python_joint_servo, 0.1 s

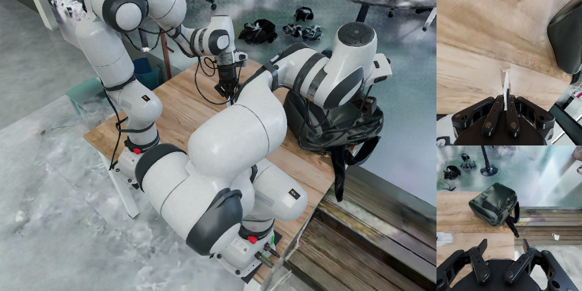R joints -6 -63 -4 -159 -1 124 -9, 350 -334 395, 48 -3 -88, -1 -100 3, 89. L joints -4 -12 -9 -150 -28 129 -13, 366 121 152, -15 -30 -94, 36 -90 23, 4. Camera -417 -476 1004, 50 43 -76, 65 -76 -1
right.servo_j([-0.110, -1.105, -0.078, -2.773, -0.023, 2.162, -0.154])
right.gripper.move(0.089)
left.servo_j([-0.066, -0.213, -0.163, -2.627, -0.490, 2.258, -0.235])
left.gripper.move(0.004)

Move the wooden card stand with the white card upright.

left.servo_j([-0.064, -0.101, -0.159, -2.578, -0.492, 2.303, -0.186])
left.gripper.move(0.000)
